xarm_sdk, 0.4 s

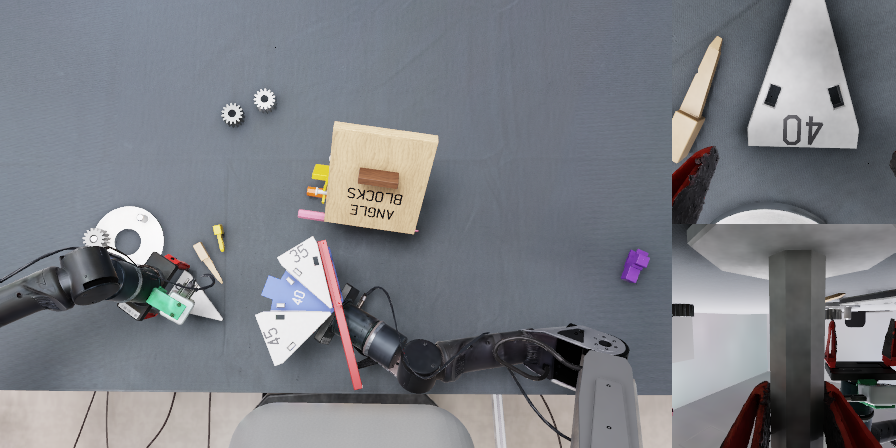R 266 68 79, 50 80 -33, -85 53 0, 24. L 278 316 49, -10 -14 -99, -83 56 0, 94. Camera 279 0 995, 11 1 -99, -2 -100 -1
right.set_servo_cartesian([265.9, 67.7, 79.5, -179.9, 70.9, -121.9])
right.set_gripper_position(206)
left.set_servo_cartesian([277.7, 316.3, 48.9, 179.9, -9.9, -123.8])
left.set_gripper_position(813)

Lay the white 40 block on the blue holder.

right.set_servo_cartesian([265.5, 66.3, 77.5, -180.1, 70.4, -122.4])
right.set_gripper_position(0)
left.set_servo_cartesian([278.2, 314.6, 41.3, 179.9, -9.8, -123.7])
left.set_gripper_position(815)
